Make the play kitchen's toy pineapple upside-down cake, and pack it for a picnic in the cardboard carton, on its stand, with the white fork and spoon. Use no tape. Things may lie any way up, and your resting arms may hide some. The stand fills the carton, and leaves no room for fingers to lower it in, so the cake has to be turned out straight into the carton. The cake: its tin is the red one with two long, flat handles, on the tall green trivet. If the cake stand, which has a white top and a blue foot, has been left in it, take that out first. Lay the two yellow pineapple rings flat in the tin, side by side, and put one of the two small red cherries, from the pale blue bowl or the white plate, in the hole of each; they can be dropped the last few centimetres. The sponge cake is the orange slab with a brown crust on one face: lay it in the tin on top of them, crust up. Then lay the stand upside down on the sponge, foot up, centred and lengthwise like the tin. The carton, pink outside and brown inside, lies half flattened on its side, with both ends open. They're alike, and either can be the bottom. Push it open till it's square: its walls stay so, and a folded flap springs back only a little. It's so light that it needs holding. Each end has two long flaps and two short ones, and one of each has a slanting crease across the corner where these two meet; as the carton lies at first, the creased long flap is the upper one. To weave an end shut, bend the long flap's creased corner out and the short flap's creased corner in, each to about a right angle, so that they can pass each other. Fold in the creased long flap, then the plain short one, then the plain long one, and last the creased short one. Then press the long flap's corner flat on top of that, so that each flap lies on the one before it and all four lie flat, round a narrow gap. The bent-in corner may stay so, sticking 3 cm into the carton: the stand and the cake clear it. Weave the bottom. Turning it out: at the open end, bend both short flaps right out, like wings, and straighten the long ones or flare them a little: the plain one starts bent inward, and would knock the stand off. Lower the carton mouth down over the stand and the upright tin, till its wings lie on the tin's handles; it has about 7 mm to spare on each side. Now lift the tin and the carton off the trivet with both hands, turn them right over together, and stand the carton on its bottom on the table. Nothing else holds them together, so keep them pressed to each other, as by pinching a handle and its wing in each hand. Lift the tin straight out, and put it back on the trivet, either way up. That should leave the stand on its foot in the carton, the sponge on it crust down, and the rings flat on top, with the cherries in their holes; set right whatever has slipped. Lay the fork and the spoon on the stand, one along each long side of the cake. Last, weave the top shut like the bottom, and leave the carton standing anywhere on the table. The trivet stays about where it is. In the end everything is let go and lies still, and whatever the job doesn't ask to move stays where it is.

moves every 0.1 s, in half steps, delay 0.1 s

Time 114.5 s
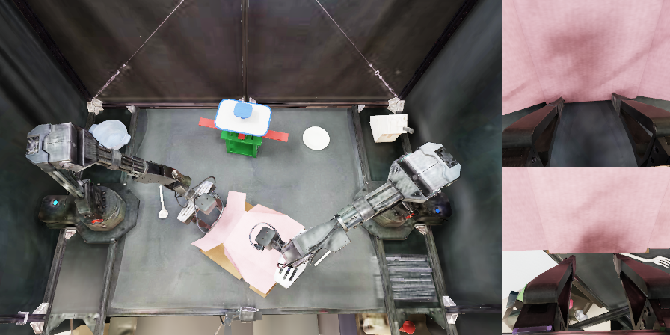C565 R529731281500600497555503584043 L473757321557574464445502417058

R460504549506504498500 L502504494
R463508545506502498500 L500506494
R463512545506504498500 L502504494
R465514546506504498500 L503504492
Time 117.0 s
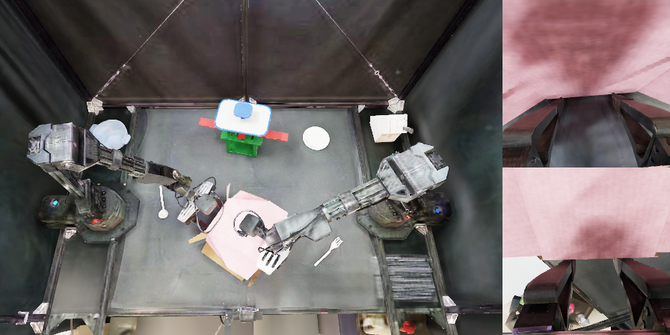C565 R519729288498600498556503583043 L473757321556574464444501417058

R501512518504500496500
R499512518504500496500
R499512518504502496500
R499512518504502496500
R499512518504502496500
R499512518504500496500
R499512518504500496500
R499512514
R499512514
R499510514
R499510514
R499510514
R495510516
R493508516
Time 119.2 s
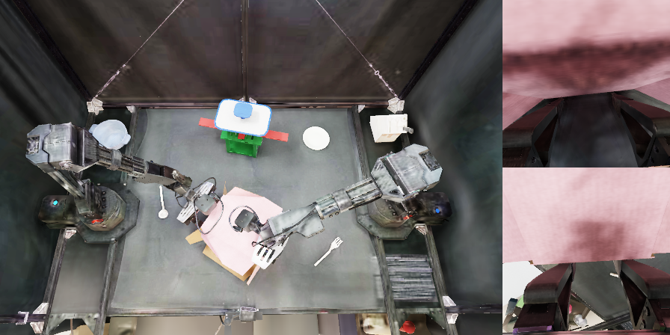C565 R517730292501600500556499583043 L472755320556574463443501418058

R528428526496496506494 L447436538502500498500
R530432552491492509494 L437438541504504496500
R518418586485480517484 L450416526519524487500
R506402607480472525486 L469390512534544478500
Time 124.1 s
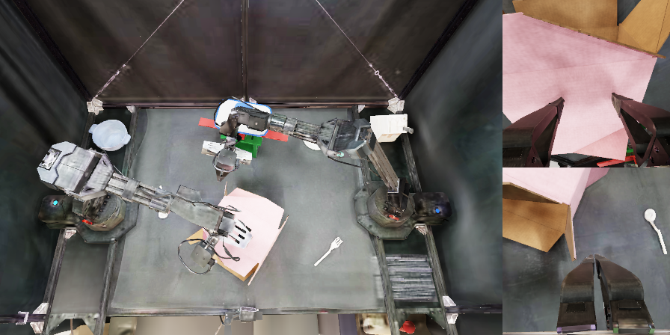C565 R476730346474576441404479516000 L488724307511599513418501557058

R500494496 L493514510
R500494496 L493514508
R511496489 L493514508
R521498484500498502500 L493514508
R538490481 L493514508
R547482481 L493514508
R550482478 L493514508
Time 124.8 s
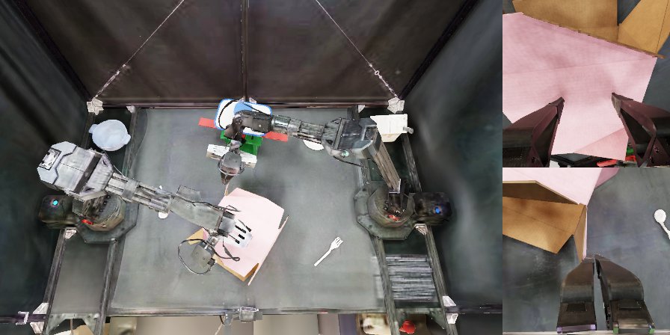C565 R481732344475576440403480516000 L488724307511599513418502557058

R550486476 L493514510
R542490469 L493514508
R533494464 L493514508
R522496468 L493514508
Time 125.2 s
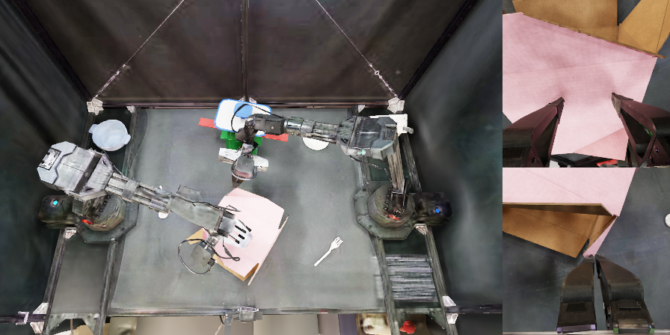C565 R489732340474576441403480516000 L488724307511599513418502557058

R514500469 L493514510
R508500473 L493514510
R504502472 L493514510
R504502474 L493514508
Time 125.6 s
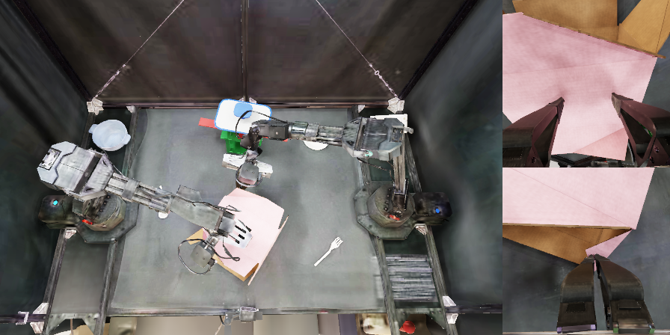C565 R491733336474576441403479516000 L488724307511599513418502557058

R504498478 L493514510
R501500480 L493514508
R497502482 L493514508
R497502482 L493514508
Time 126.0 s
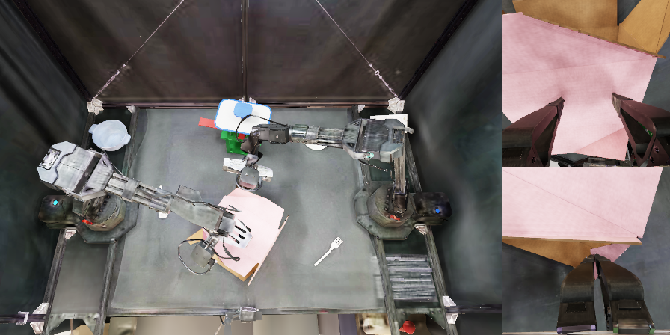C565 R492734334474576441404479516000 L488724307511599513418502557058

R499502484 L493514508
R499498488 L493514510
R501498490 L493514508
R500498494 L493514510502496504500
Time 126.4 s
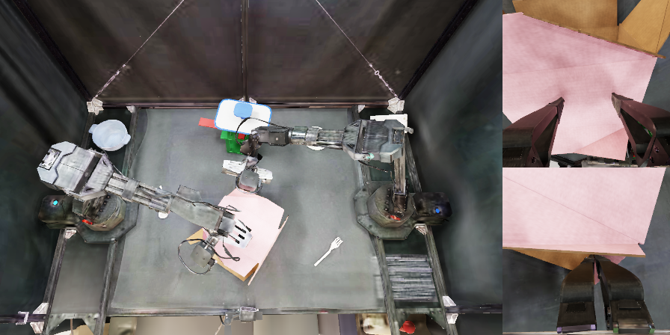C565 R491735332474576441404479516000 L488724307511599513418502557058

R500498494 L493514508
R500498494 L493514508
R500498494 L493514510
R500498494 L493514510
R500498494 L493514510
R500498496 L493514508
L493514510
L493514510
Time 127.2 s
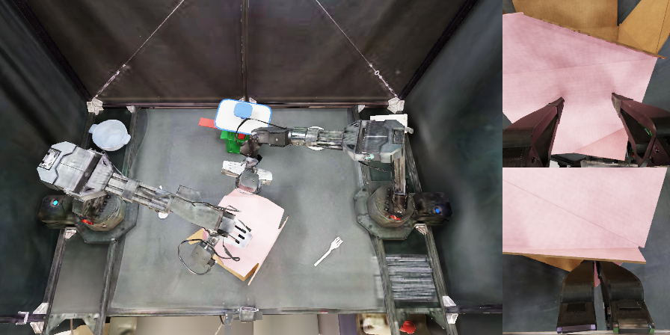C565 R491734331474576441404479516000 L488724307511599513418502557058

L493514508
R515476515500498502500 L493514510
R528452530 L493514508
R528414560497498512500 L493514508
R522390590496498522500 L493514508
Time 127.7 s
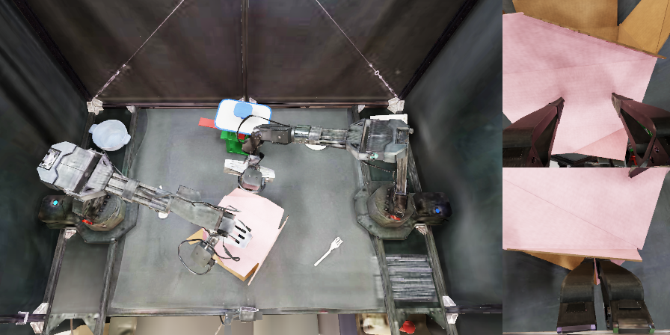C565 R494730332474575439403478513000 L488724307511598513418502557058

R501408572496498524500 L493514508
R485434541497500520500 L493514510
R476476496499498512500 L493514508
R476500478500500506500 L493514508
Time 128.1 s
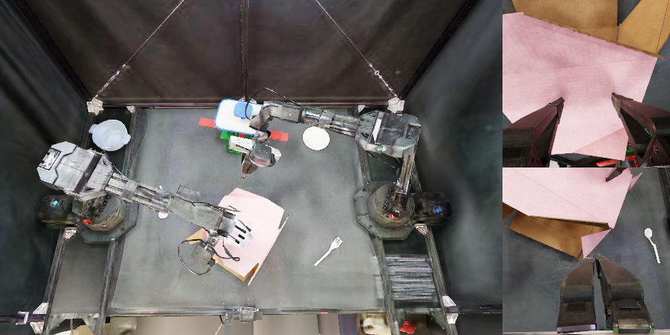C565 R495717342467571437406467513000 L488724307511598513418502557058

R480508478 L493514508
R485510485 L493514508
R492512495 L493514508
R496512500 L493514508
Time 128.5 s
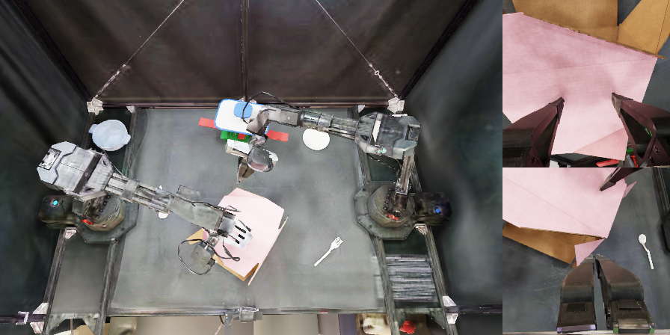C565 R492716339465570438407465512000 L488724307511598513418502557058

R496510502 L493514508
R498510500 L493514508
R498510500 L493514510
R498510500 L493514508
R498510500 L493514508
R498510500 L493514508
R498510500 L493514508
R498506500 L493514508
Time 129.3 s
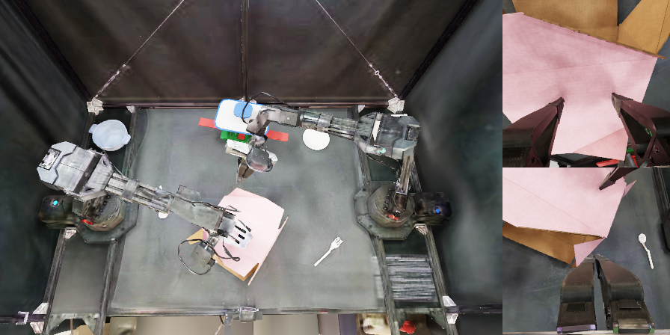C565 R492717339465570438407465512000 L488724307511598513418502557058

R498504500 L493514508
L493514508
L493514508
L493514508
L493514508
L493514508
L493514508
R495496490 L493514508
R490494477 L493514508
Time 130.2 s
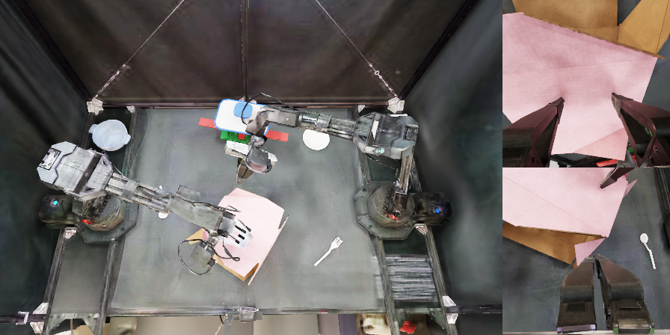C565 R492718339466570437407466512000 L488724307511598513418502557058

R487490461 L493514508
R486486451 L493514508
R489488459 L493514508
R494488471 L493514508
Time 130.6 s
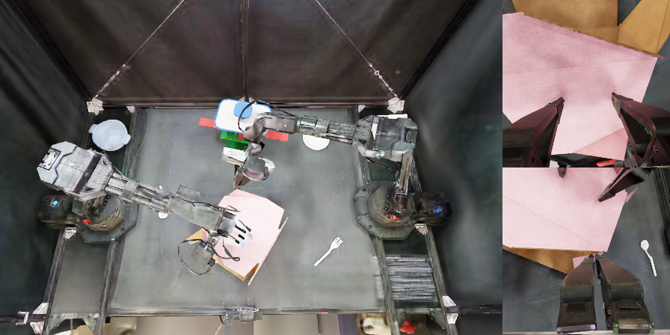C565 R490718333466570437407467513000 L488724307511598513418502557058

R497486486 L493514508
R500484494 L493514508
R517468509502494500500 L493514508
R531454520502492498500 L493514508
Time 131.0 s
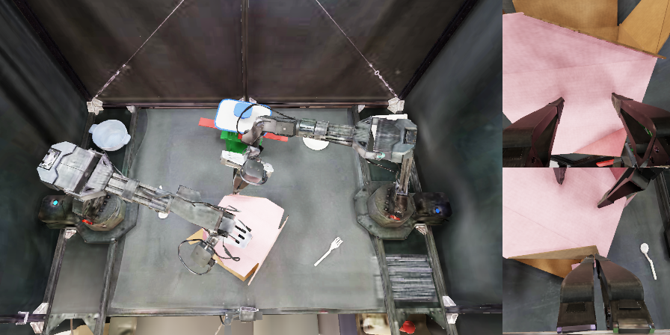C565 R489718331467570437406467512000 L488724307511598513418502557058

R569442495503478490500 L493514508
R598442471505468482500 L493514508
R612454450508460478500 L493514508
R613470436508456478500 L493514508
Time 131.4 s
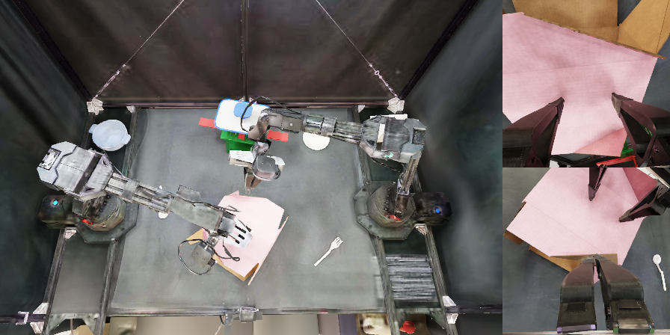C565 R501710328482573434403474498000 L488724307511598513418502557058

R580508450505470484500 L493514508
R546538469505484490500 L493514508
R521542486502494496500 L493514508
R511532489 L493514508
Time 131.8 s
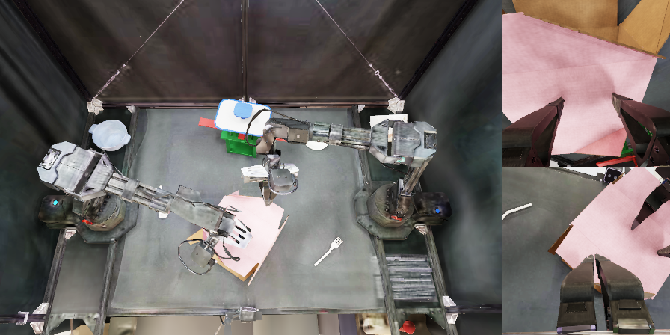C565 R513712319500576435403483481000 L488724307511598513418502557058

R507518490 L493514508
R504508496 L493514508
R504504498 L493514508
R504502500 L493514508
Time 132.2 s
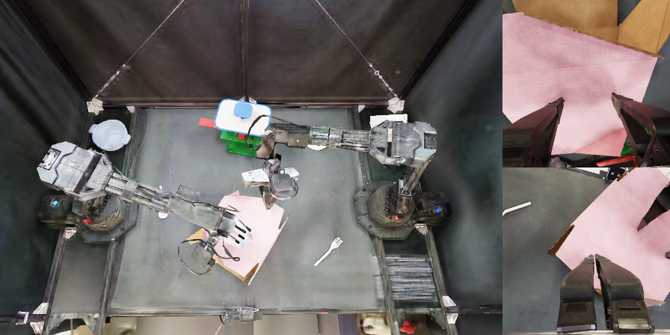C565 R513715318500576435403484481000 L488724307511598513418502557058

R506504500 L493514508
R506502500 L493514508
R504502500 L493514508
R504502500 L493514508
R504500500 L493514508
R504500500 L493514508
R504502500 L493514508
R504502500 L493514508
R504500500 L493514508
R504502500 L493514508
R504502500 L493514508
R504502500 L493514508
R504502500 L493514508
R504502500 L493514508
R504500500 L493514508
R504502500 L493514510
R504502500 L493514508
R504502500 L493514508
R504502500 L493514508
R504500500 L493514508
L493514508
L493514508
L493514508
R508512507500502500500 L493514508
R511524513500504502500 L493514508
R511538519492518501500 L493514510
R508546525486530501500 L493514508
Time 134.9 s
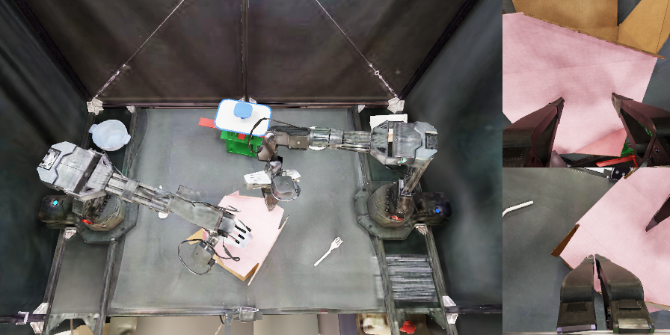C565 R515718318500575434403484481000 L488724307511598513418502557058

R502550524482540501500 L493514508
R497550516480544503500 L493514508
R490548503478546502500 L493514508
R486548495478548500500 L493514508
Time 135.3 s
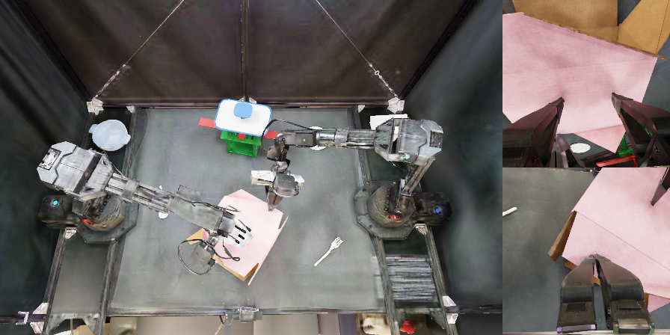C565 R515727320484568428402482505000 L488724307511598513418502557058

R481542485478548500500 L493514508
R477538480478548500500 L493514508
R476526478480542501500 L493514508
R480518476482536501500 L493514508
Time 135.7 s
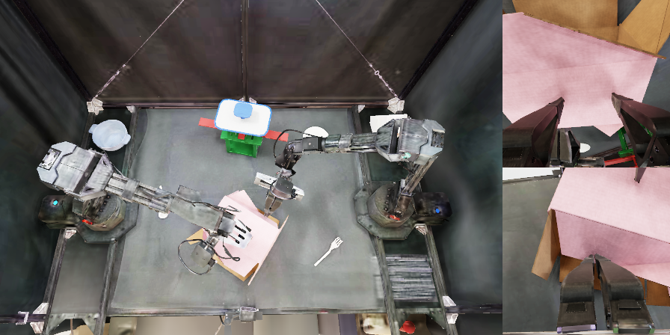C565 R512734318462558428408483535000 L488724307511598513418502557058

R487510479488524501500 L493514508
R493506485492514499500 L493514508
R502500500494506500500 L493514508
R511498511 L493514508
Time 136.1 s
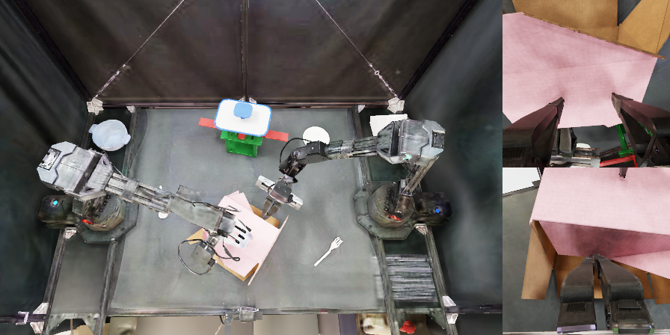C565 R510736316452553430414486549000 L488724307511598513418502557058

R529494540 L493514508
R543492567 L493514508
R561496573494512498500 L493514508
R576502564488520497500 L493514508
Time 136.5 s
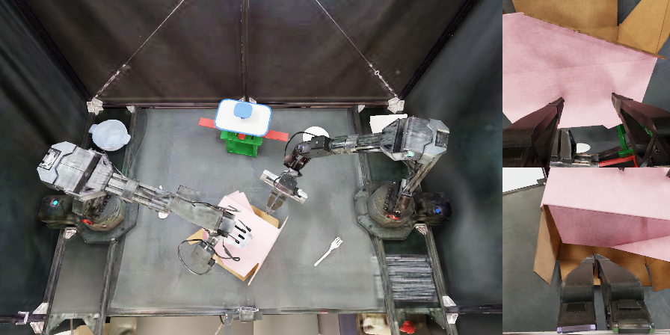C565 R515735322451552430414486549000 L488724307511598513418502557058

R597516515474542498500 L493514508
R612524474462564497500 L493514508
R581534432466560498500 L493514508
R544540415474550498500 L493514508
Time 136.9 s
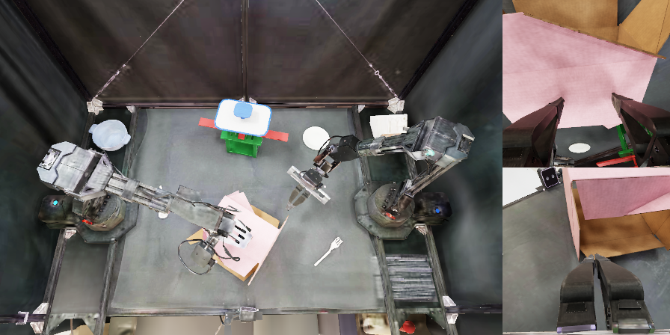C565 R531737323434542438430494571000 L488724307511598513418502557058

R510536424484526497500 L493514508
R494530449492512495500 L493514508
R491522483496506496500 L493514508
R498516496496504494500 L493514508
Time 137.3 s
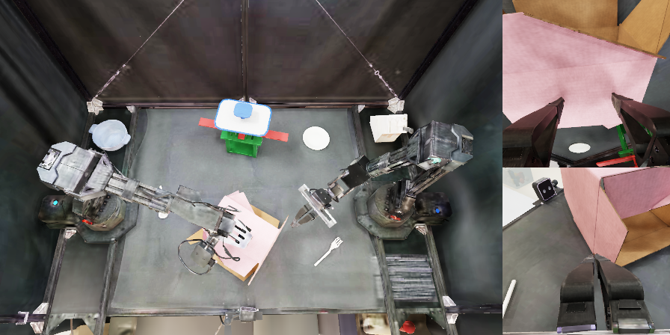C565 R533741311424537446442499581000 L488724307511598513418502557058

R504512500 L493514508
R504510498 L493514508
R504510496 L493514508
R506510496 L493514508
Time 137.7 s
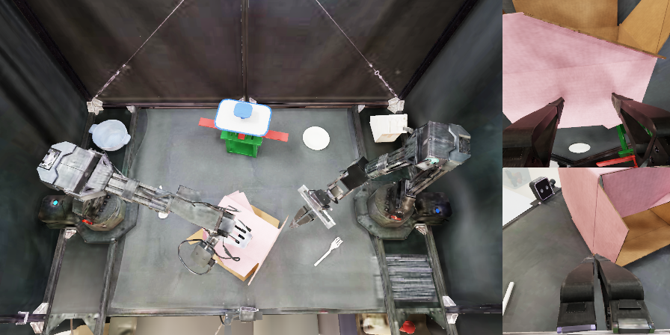C565 R532742312424537447443499582000 L488724307511598513418502557058

R506510496 L493514508
R506510496 L493514508
R506510496 L493514508
R506510496 L493514508
R506510496 L493514508
R506510496 L493514508
R506510496 L493514508
R506510496 L493514508
R506510496 L493514510
R506510496 L493514508
R506510496 L493514508
R506510496 L493514508
R506510496 L493514508
R506508496 L493514508
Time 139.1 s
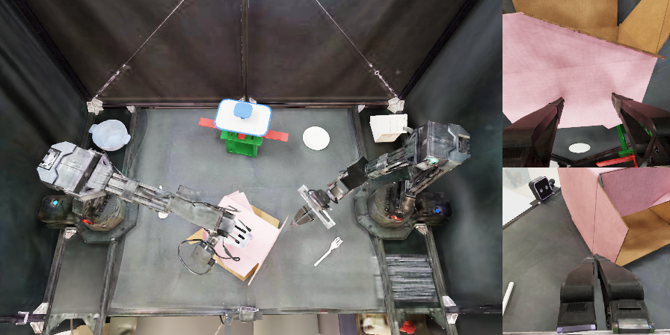C565 R532742312424537447443500582000 L488724307511598513418502557058

R506506496 L493514508
R504506496 L493514508
R504506496 L493514508
R504506498 L493514508
R504506496 L493514508
R492508503 L493514510
R479508509 L493514508
R461506517 L493514508
R450504526 L493514508
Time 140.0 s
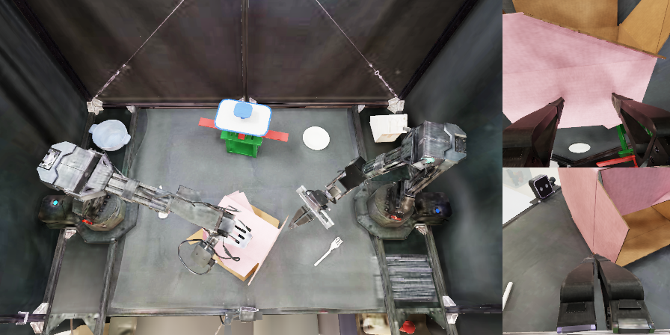C565 R531743312425538446442501581000 L488724307511598513418502557058

R444504524 L493514508
R443502518 L493514508
R444500504 L493514508
R444500492 L493514508
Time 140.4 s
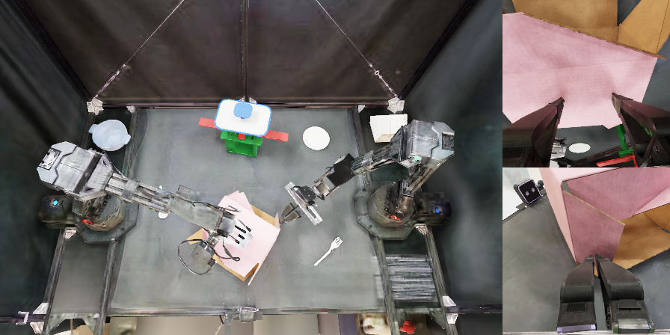C565 R522744315425538447443501582000 L488724307511598513418502557058

R453500483 L493514508
R459498481 L493514508
R471498484 L493514508
R479498486 L493514508
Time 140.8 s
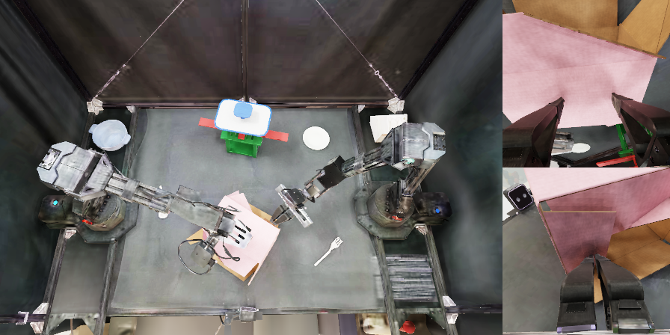C565 R515744313425539447443501582000 L488724307511598513418502557058

R488498495 L493514508
R494496500 L493514508
R513494521 L493514508
R527492544 L493514508
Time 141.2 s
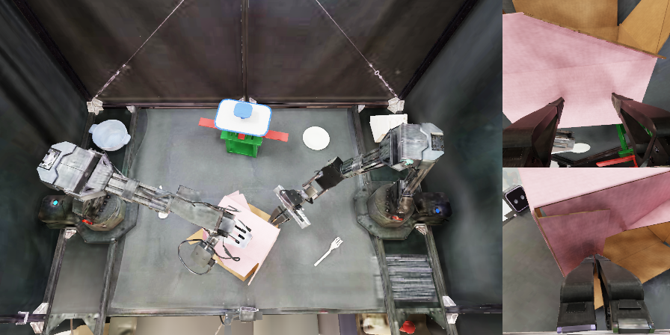C565 R514744312425539447443501582000 L488724307511598513418502557058

R529500570 L493514508
R528512580500502498500 L493514510
R523520574502502496500 L493514508
R511534565502502494500 L493514508
